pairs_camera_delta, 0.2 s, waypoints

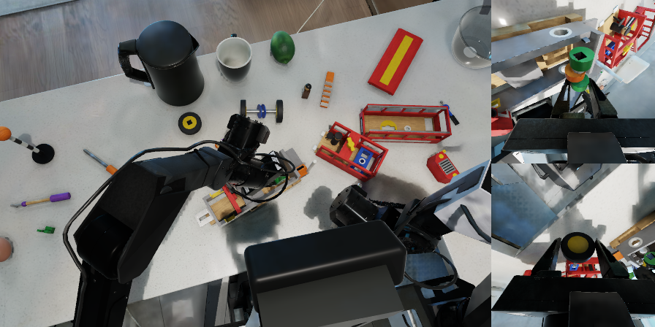R 224 145 718, -8 15 98, -90 -43 -1, 59. L 77 33 739, 62 14 77, 69 -56 -45, 30. Camera 816, 0 -27 -96

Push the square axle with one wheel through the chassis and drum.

R: position x=-14 y=+4 z=+4 rotation rx=+1.8 ry=-0.8 rz=-9.6 grip=-41 | L: position x=+0 y=+0 z=+0 grip=-30
